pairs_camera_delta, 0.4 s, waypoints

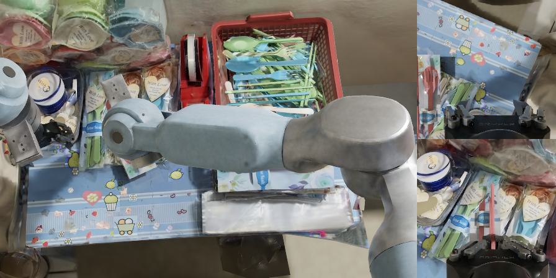R -171 -34 1094, -19 -5 98, 90 -41 15, 8. L -308 34 1016, 0 34 94, -90 41 -15, 76. Camera 1078, 0 -34 -94

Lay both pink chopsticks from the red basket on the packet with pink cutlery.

R: position x=+1 y=+3 z=+23 rotation rx=-0.3 ry=+0.3 rz=-0.8 grip=+13 | L: position x=+0 y=+0 z=+0 rotation rx=+0.2 ry=-0.1 rz=-0.3 grip=+1
